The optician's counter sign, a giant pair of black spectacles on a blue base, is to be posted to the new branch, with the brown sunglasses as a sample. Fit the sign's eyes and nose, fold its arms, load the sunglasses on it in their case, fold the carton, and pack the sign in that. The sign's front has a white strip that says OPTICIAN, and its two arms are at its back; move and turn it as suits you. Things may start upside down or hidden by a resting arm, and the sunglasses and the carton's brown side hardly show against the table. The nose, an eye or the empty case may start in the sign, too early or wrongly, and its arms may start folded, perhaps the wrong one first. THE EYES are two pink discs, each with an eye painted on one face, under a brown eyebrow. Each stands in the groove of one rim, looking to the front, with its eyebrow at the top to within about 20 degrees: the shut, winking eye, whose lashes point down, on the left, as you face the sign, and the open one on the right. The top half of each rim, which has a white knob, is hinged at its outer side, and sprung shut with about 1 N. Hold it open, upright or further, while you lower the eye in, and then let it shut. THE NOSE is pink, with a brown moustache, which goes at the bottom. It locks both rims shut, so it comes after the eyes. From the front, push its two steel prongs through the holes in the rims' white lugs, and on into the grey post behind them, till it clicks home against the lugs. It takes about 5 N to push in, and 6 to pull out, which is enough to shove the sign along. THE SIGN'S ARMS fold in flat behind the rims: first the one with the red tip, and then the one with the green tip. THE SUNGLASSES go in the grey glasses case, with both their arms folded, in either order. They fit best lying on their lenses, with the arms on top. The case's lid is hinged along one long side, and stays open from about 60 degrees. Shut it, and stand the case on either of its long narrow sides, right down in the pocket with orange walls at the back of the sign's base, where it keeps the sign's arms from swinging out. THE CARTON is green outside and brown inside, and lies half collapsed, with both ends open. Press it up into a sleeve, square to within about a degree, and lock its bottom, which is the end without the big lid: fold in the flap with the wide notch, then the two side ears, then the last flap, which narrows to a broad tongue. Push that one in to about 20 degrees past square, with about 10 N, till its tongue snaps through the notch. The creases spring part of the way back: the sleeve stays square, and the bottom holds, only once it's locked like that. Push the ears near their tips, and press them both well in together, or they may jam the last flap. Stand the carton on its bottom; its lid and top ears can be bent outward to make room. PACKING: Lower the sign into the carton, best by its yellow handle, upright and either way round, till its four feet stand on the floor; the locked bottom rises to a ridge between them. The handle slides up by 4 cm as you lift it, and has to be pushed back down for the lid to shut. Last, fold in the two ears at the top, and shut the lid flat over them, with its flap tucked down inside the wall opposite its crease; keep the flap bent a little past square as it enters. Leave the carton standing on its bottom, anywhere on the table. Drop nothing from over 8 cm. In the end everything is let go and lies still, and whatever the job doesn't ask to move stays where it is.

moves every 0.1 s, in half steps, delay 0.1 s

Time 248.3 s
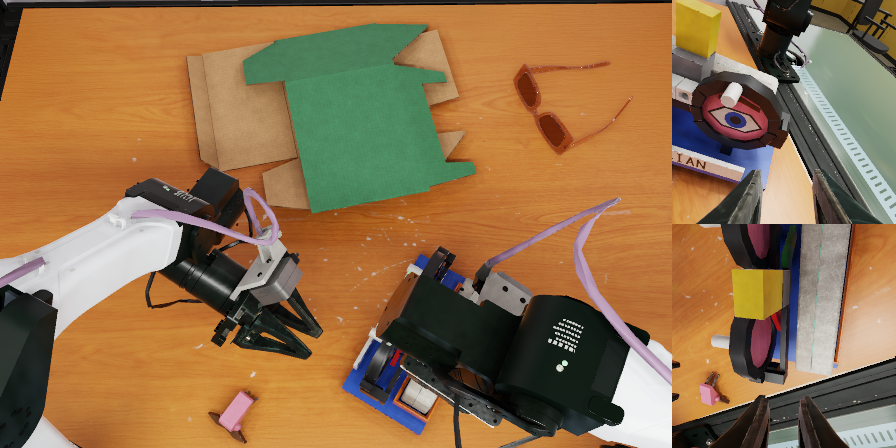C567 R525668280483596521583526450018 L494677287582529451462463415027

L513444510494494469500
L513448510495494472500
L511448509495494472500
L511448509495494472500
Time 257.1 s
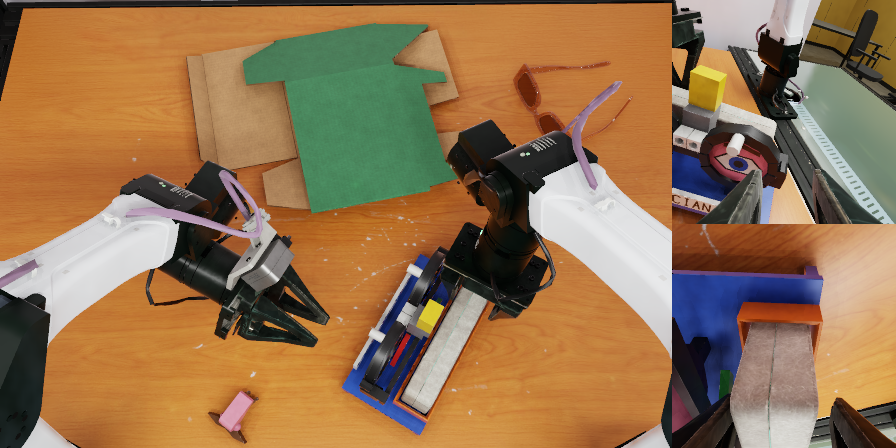C567 R540691302488597477586499449050 L496670288587515453460466415027

R491506500
R491504500
R492504499
R493504497
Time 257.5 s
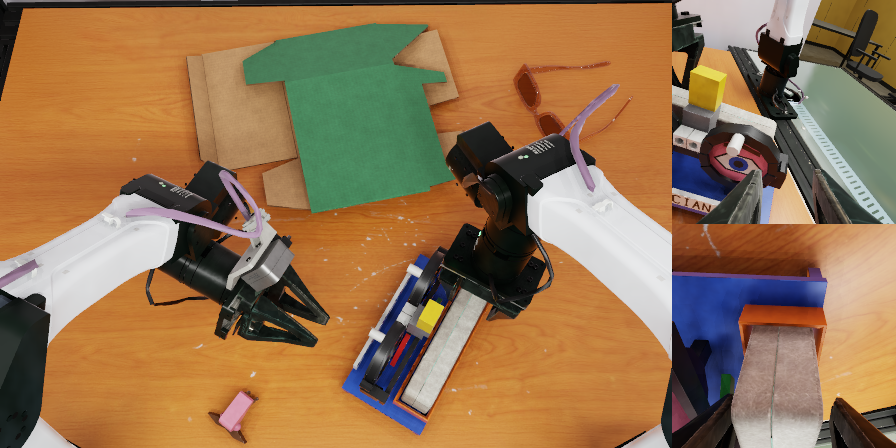C567 R540692302487597478586500449050 L496670288587515453460466415027

R493504497
R493504497
R493504497
R493504497
R494502499
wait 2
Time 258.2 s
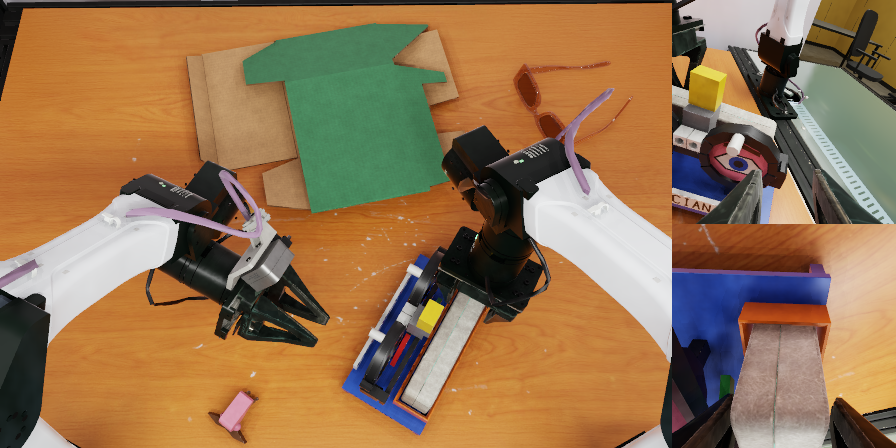C567 R539693301488597478586499449050 L496670288587515453460466415027

hold
R500498500500500500460
R500498500500500500460
R500498500500500500464
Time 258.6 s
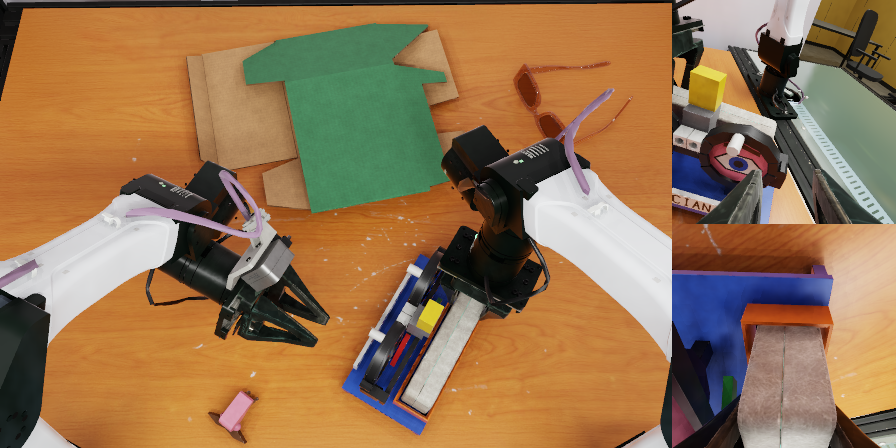C567 R539693301487597478586500449036 L496670288587515453460466415027

R500498500500500500465
R500498500500500500465
R500498500500500500465
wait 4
L494502504493496501500
L490502509488492503500
L482502516473484508507
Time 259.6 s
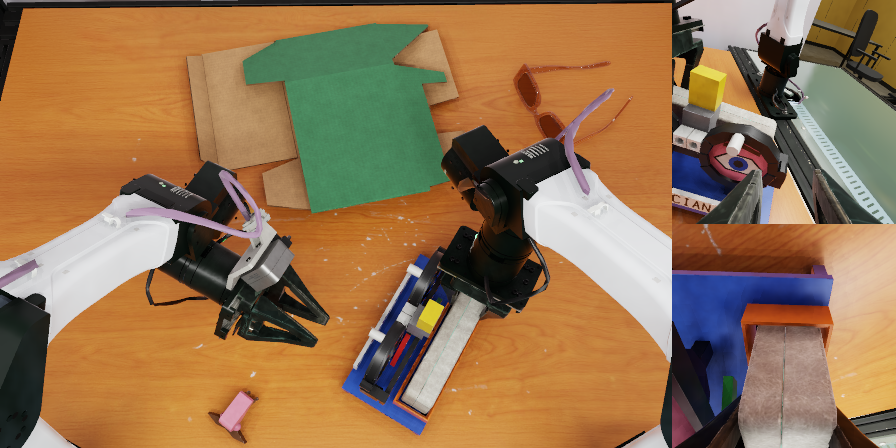C567 R539693302487597478586500448036 L496670289587515453460466415027

L476498524462478512507
L473494532455474513507
L474486534454472510500
L474482534455472508505
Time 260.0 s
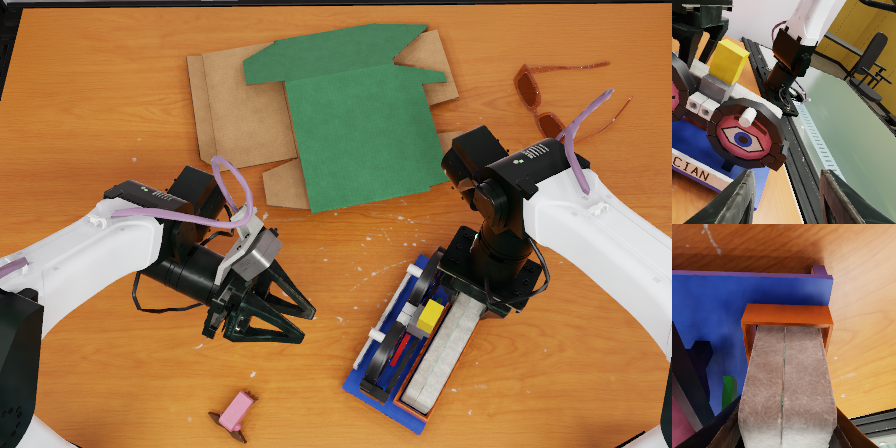C567 R539693302487597478586500448036 L492672291590515459472448419035

L474482534452470509500
R500490500 L475480537453470508506
R500482500 L475482537452470509500
R500466500 L476482540453472508506
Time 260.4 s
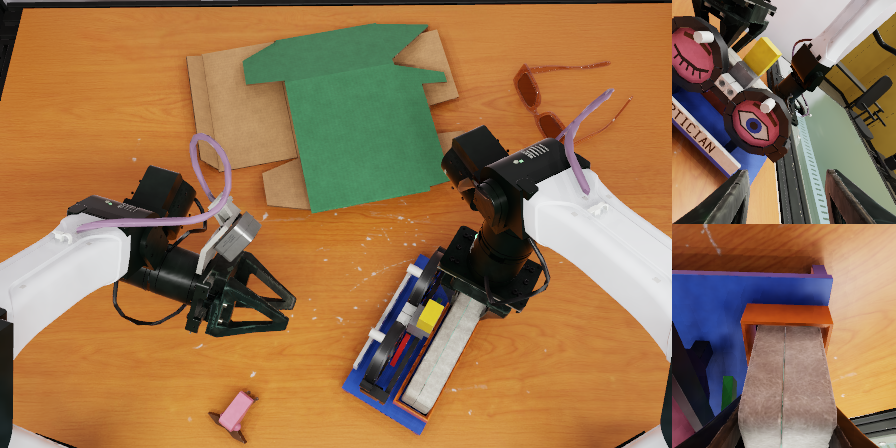C567 R539693301487597478586500448036 L487673294594514469487431429041

R499452502 L475484541452472509500
R503440499 L473488541450472509505
R507434494 L472488538451472511500
R521426487502500501490 L473490536453472512505
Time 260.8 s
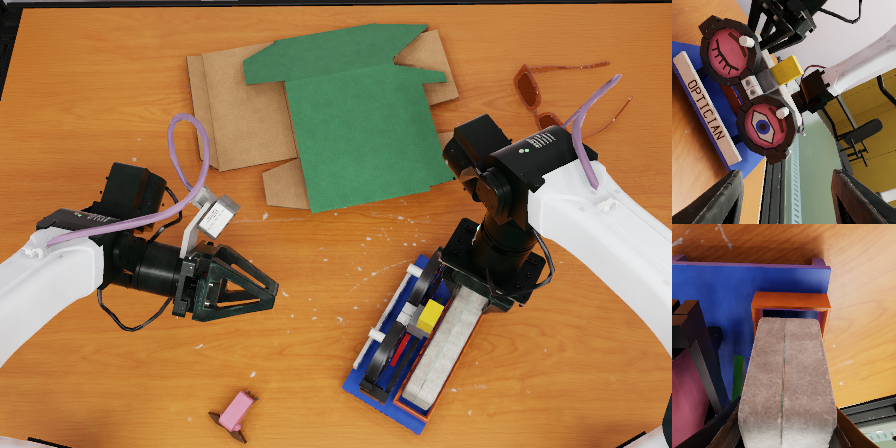C567 R539687302487597479586500448036 L482672300597514481503414450048

R531422483 L472492538455472513500
R554428497508498506490 L474498534457472514505
R572438516517496510490 L474500534460474515500
R571454527519494511490 L478500530468478514500
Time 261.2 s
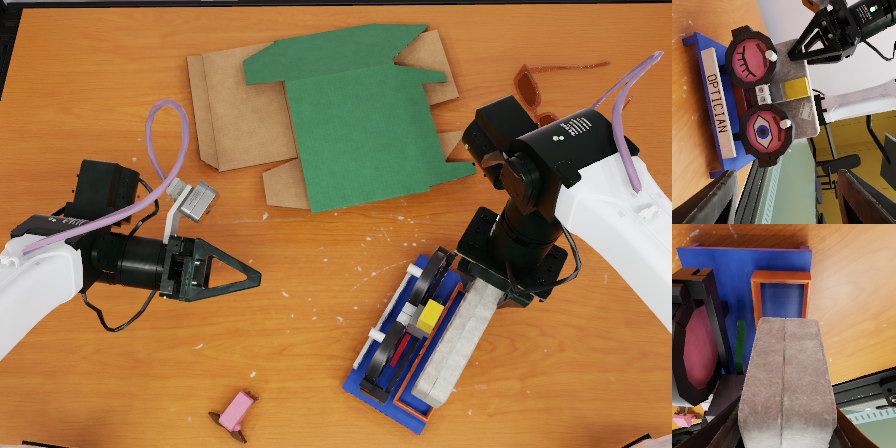C567 R543677301485597482585503447036 L478671304598516490512405473053

R570462535524488515490 L481500529470480513500
R566464543528484517490 L481498529470480513500
R568466550531484518490 L478494530472480514500
R558454563537486521490 L475492533469476515507
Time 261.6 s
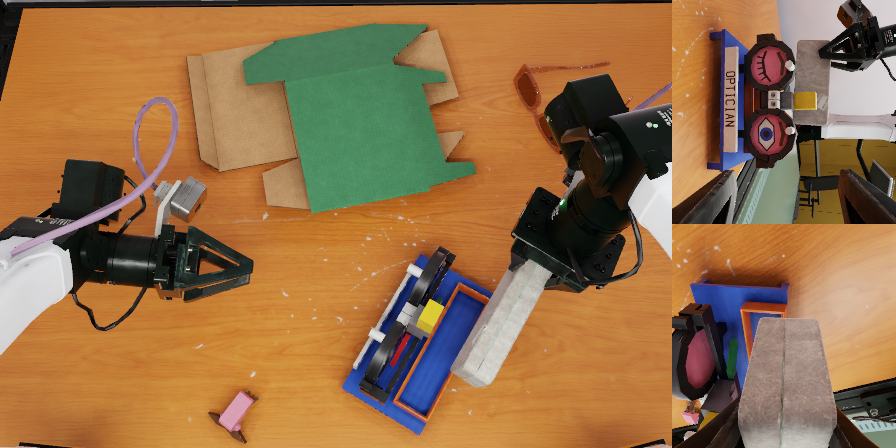C567 R555671306479597491584513447036 L475672307598520496519402491054

R544446574540484522490 L473490536467476516507
R523450567535484520490 L478488534474478515500
R497448571531486518490 L478488534474480515500
R476450575527490514490 L479492532474480515500
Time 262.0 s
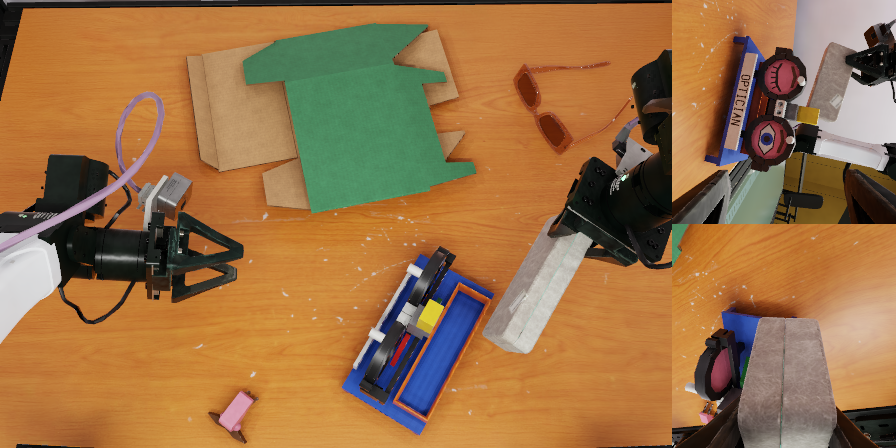C567 R562665312472596503583526450036 L472672309597525501524403508061

R465448583524494515490 L476490533474480515500
R455450587522498514490 L476492533472478514506
R451450586520502513490 L475494531472478514506
R448450588520504513490 L475496531472478514500
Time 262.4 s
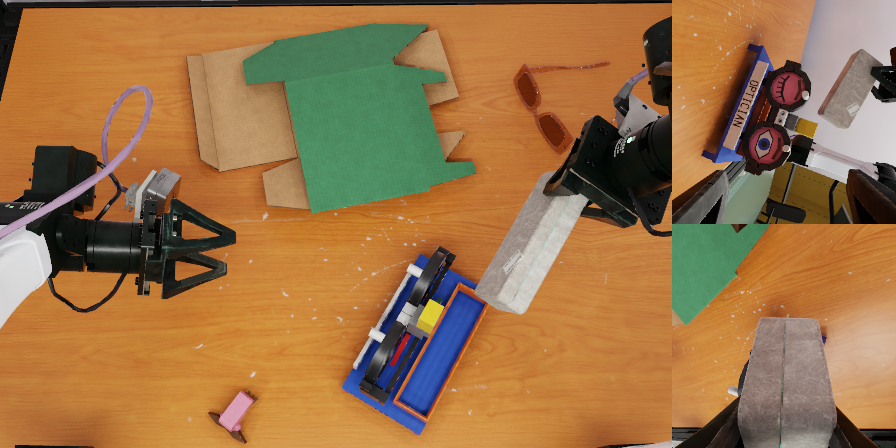C567 R559656322467593514583536456036 L469672312595531506528408525064

R459460572517506512490 L481494529479484513500
R450468570519508511490 L479494532476482514500
R438472567523508512490 L476496533472480514500
R433472567526508511490 L475500533470478513500
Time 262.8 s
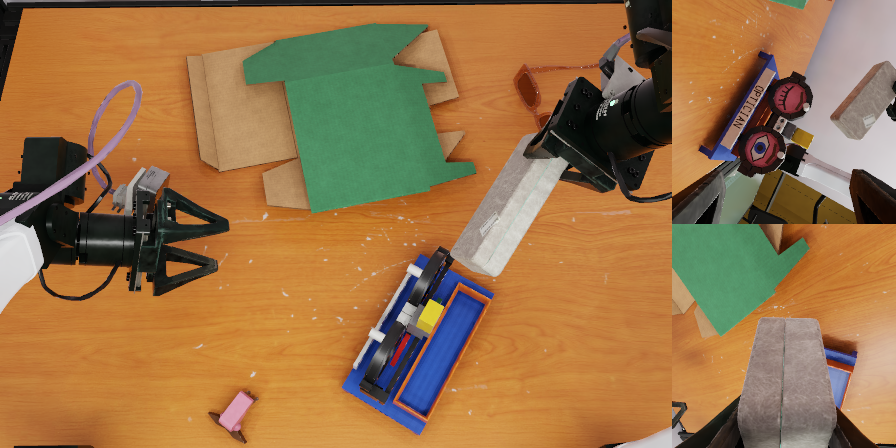C567 R553651330464591520580541457036 L467671315593536508530413538066

R422482562535508511490 L473504532468478514507
R419494554540512509490 L473504532468478514507
R414504547545514507490 L475504533468478514500
R411500537549516508490 L473504532468478514500
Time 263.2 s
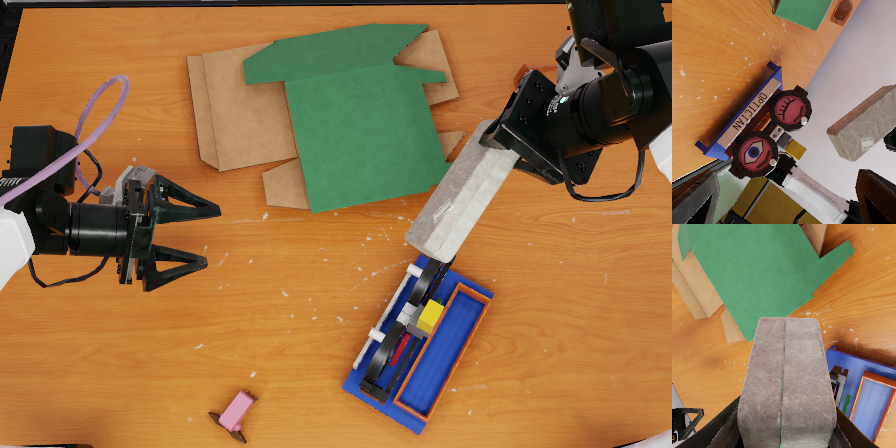C567 R542650333462588527579547460036 L464671317591541510530420552073

R413488544555518509490 L473504532468478514500
R411486548558520512490 L471504531467478516500
R433480551550518511490 L477504527475482513500
R433480551549518513490 L476504524475482513506
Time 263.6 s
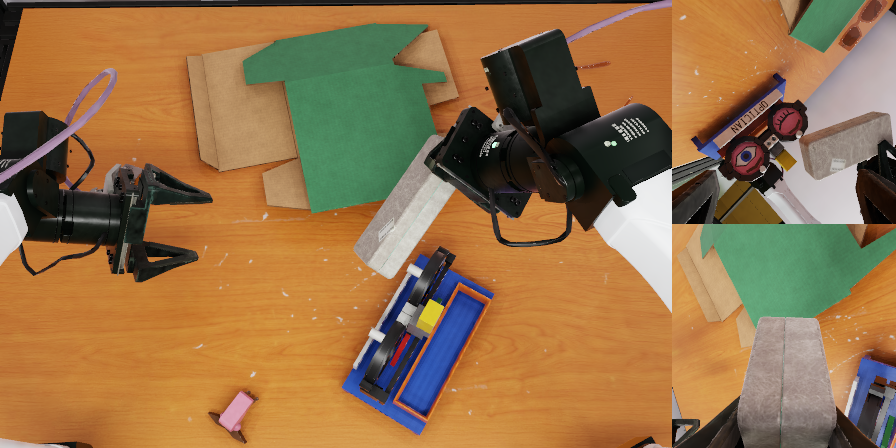C567 R528656330462584539579551465036 L461672320587547512529430565073

R432478551552520512490 L476504524472480514506
R418482542555520514490 L471502531469478515500
R429476536546516514490 L477502527477482512500
R432470540550520516490 L475504526475482513500
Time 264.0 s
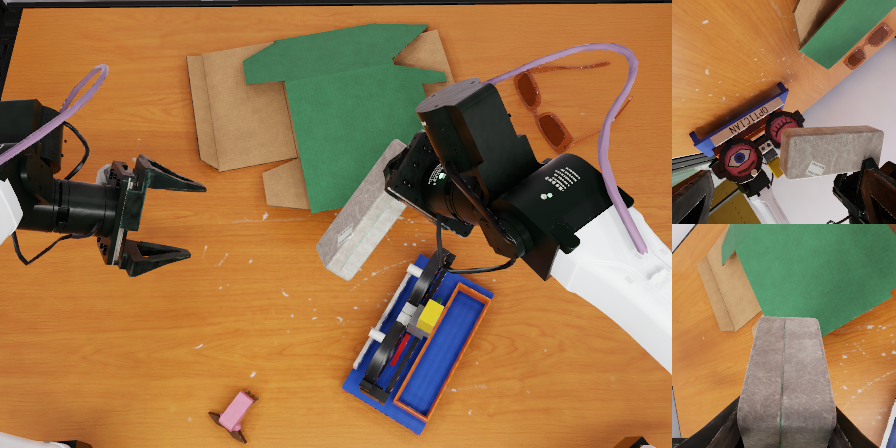C567 R516661330464577552578556472036 L459672323584553511527441577078

R433468547552524516490 L474506524470480513500
R425478541553524515490 L472504529469478515500
R411486533550522516490 L469504530467476516507
R409494536552526516490 L467506529464476517507
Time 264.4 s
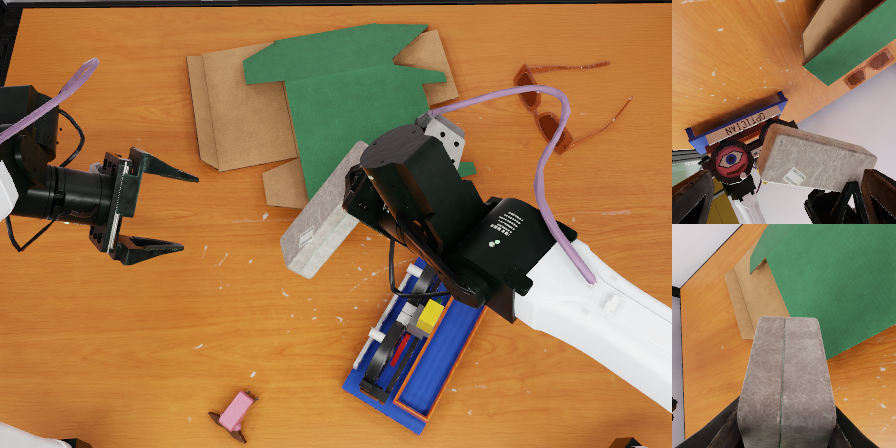C567 R507661329464568564576561477036 L456672325581557511524451584078

R422496538547528517490 L468506527465476515500
R422494533549528517490 L466506527462476516500
R422488533550530520490 L466508522462474516500
R429482532548530519490 L469506521465476515500
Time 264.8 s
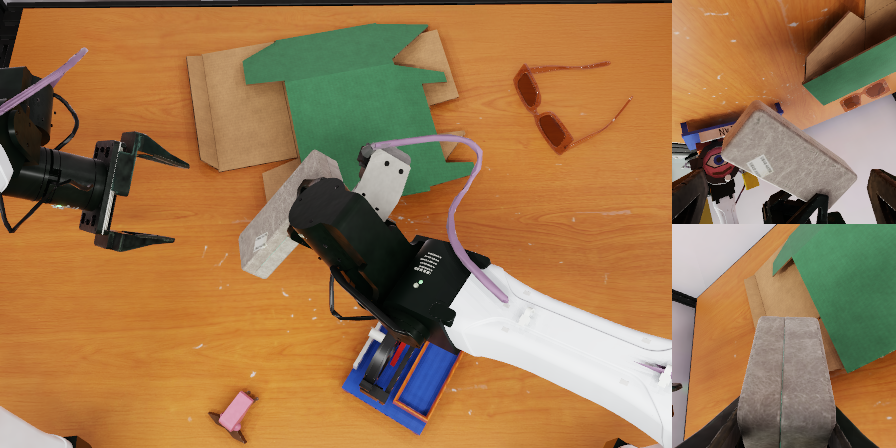C567 R492667329467556576575564485036 L453672329577564509517467593085

R425488526548530519490 L469506521462476516506
R428484525548530519490 L469506521462476516506
R428474525547528523490 L469506521462476516500
R435462524546526525490 L471508516468480514500
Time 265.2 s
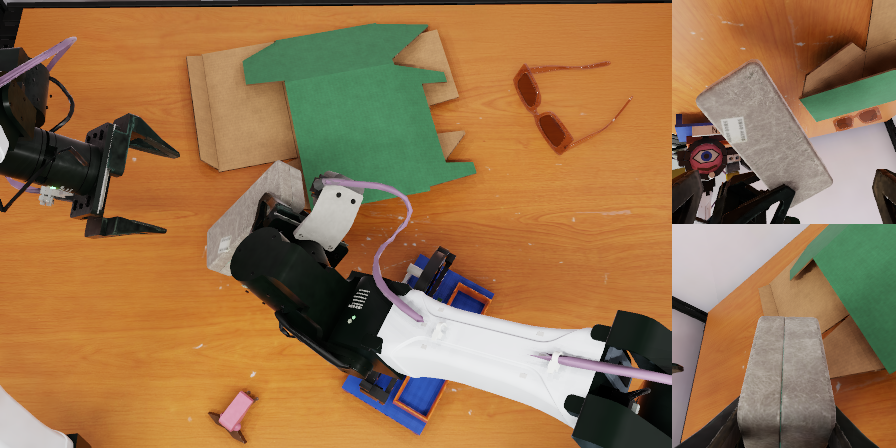C567 R482673328472546584575566489036 L450672331573568506511480597090

R446448524541524525490 L474506508473482512500
R456444524540522524490 L479506508480486511500
R464448521534520522490 L482504507484488511500
R472456518529518517490 L483504508487490510500
